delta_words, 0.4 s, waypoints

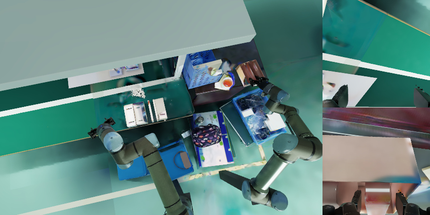R 762 1290 546, -25 64 73, -95 0 -32, 50. L -362 958 120, -53 77 35, -74 -22 -63, 88. Camera 1378, 0 97 22, 100 0 0

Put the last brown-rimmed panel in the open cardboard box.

R right 5 up 24 near 12 tipaway 0 open 1 L right 0
